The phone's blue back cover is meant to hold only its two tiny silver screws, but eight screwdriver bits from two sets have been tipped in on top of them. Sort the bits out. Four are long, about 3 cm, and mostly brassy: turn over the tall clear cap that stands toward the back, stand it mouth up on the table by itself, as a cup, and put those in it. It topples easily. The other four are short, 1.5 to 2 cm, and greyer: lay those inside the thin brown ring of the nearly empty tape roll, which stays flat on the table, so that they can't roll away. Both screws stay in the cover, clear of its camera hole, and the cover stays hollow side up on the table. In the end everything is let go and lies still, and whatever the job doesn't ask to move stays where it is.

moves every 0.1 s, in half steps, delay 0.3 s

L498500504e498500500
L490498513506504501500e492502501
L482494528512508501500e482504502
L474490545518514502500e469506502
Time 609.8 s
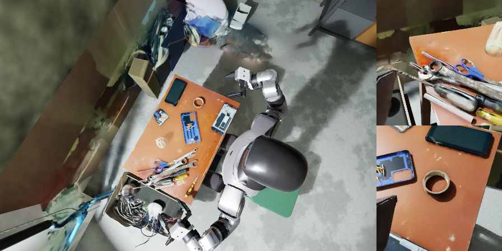C578 R540690327421560512510494599081e597688302 L485694206439532572574491567082e545701193

L466486560520518500500e459506503
L462482576522522499500e451506504
L463482590525526497500e445504507
L467482605523530493500e438502511
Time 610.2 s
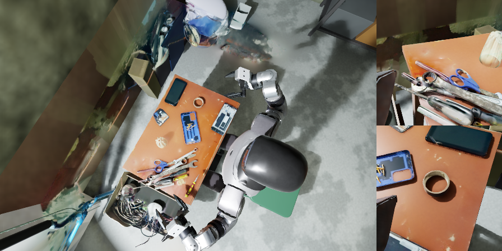C578 R540690327421560512510494599081e597688302 L481693212443525578578486561082e541702194

L472482617521534491500e432498514
L479484626514536486500e428492515
L490490632508538483500e427488517
L504498633498538482500e427482519
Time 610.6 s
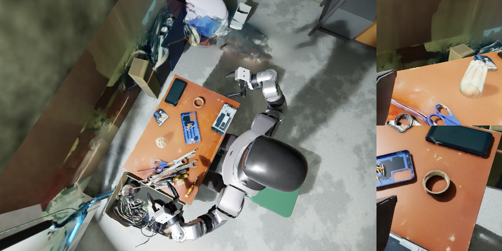C578 R540690327421560512510494599081e597688302 L473690231458514590586476544082e529702196

L514506631490538481500e429478522
L525516626480538481500e429472524
L533528613472534484500e431466524
L536540597463530489500e437462524
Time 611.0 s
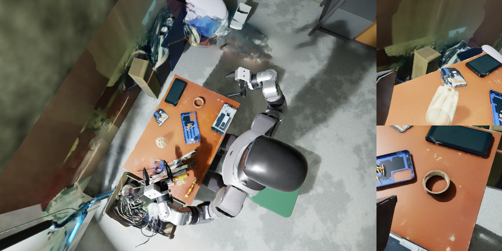C578 R540690327421560512510494599081e597688302 L472689253479519596591468526082e516699199

L535548577455524492500e441458523
L531554556450520496500e443454521
L524560533445516501500e449452520
L516562514445512505500e458452517
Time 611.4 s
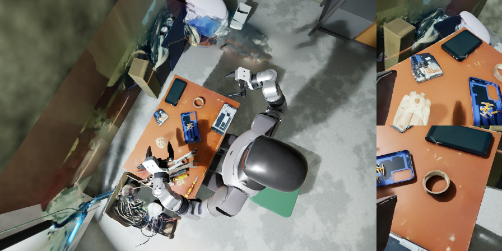C578 R540690327421560512510494599081e597688302 L476695268496541591593468518082e505693203

L504556499446508510500e462452515
L496554485448504510500e468454514
L487546474452500512500e472456511
L482536468458498515500e479460509
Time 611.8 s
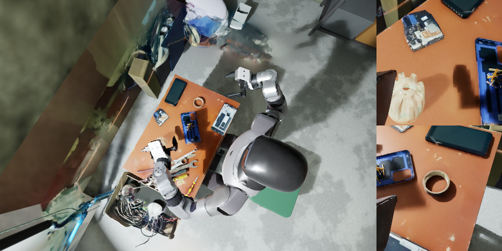C578 R540690327421560512510494599081e597688302 L479705270500569572595478521082e497685206

L480524467464496514500e483464508
L479512471470496512500e485470508
L479504477478496511500e489474507
L483496488489498509500e492482503
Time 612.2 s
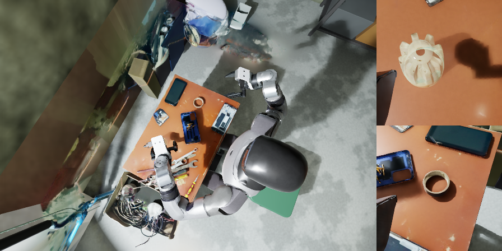C578 R540690327421560512510494599081e597688302 L477712265495585552596491525082e494679207

L486490496497498506500e496488501
L488484503
L487482504
L489482507
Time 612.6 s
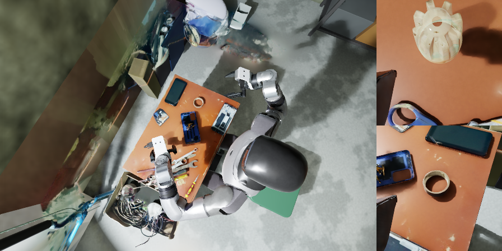C578 R540690327421560512510494599081e597688302 L476714262492590544596495526082e492677208

L489482507
L491484505
L494488503
L496494501
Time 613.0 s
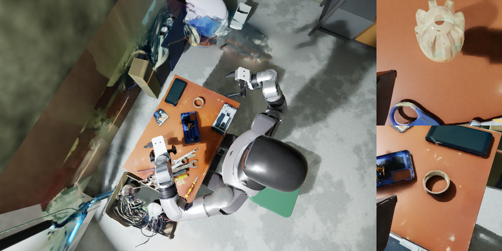C578 R540690327421560512510494599081e597688302 L475713263491589544596497527082e492676208

hold
hold
hold
R495500495498498502500 L497508508
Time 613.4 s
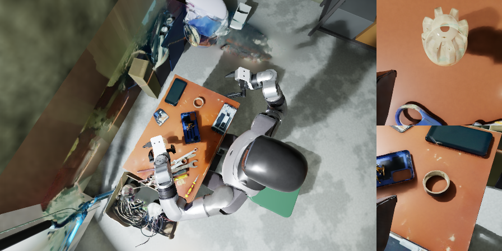C578 R540690327421560512510494599081e597688302 L475712263490589545596497527082e492676209

R491502491498494504500 L494518515
R488502486497492506500 L491526521
R488502486497492506500 L494524517
R487500488497492506500e508494497 L494524517
R488500486498492504500e512492497 L494526519
R488500484497490506500 L493528523e496498518
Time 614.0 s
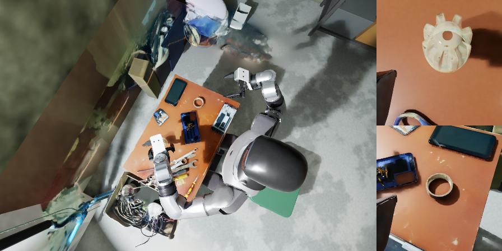C578 R538691326419558509508496600081e597688302 L473716265490589545596497528082e492677210

R485496488499492506500 L491528521e496498518
R487498490497492506500 L496528520
R484500484495490505500 L498530520
R480502479495488509500e504500497 L495528522
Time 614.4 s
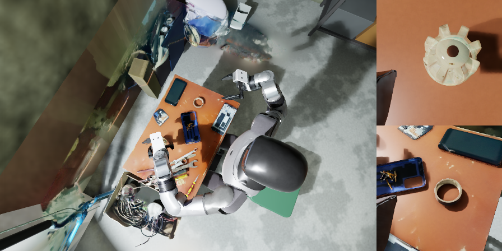C578 R537691324417556505504498600081e597688301 L472719268489589545596498528082e492678213

R480502479497488508500e507498495 L494524517
R479500477495486509500 L496522516500502502495
R475498475495486511500 L496522514500502502495
R480500479495488509500 L499516512500502502490
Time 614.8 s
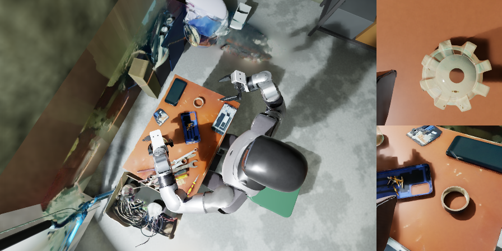C578 R534691321415553499499500600081e597689301 L471724271490589545596497528082e492678215

R480502479495488509500 L499510508500502502490
R479500477495486509500 L501504504500502500490
R480500479495488507500 L503502504500502500490
R480500479495486507500 L503500504500502500490
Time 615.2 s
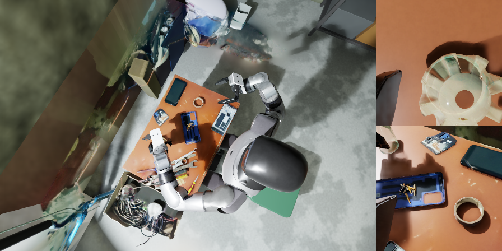C578 R530691318413548492492504600081e596690300 L470727273489589545596497528068e492679217

R479502477495486509500 L503500504500502502490
R482500480495488509500 L502500502500502500490
R481500477495488509500e498502498 L502500502500502500490
R479500477495486509500e498502500 L502500502500502500490
